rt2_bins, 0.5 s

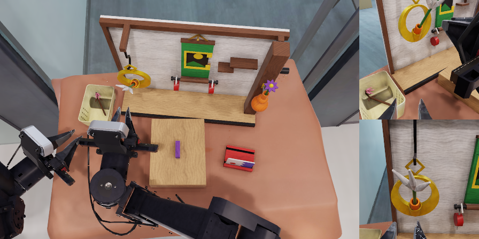R 389 119 196, 99 -13 0, -13 -99 1, 18. L 349 241 156, 72 -66 -21, -67 -74 0, 18. Camera 126 -3 813, 37 0 -93, -3 -100 -1

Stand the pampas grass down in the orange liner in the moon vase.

0 128 128 129 128 128 128 198 128 128 128 128 128 128 196
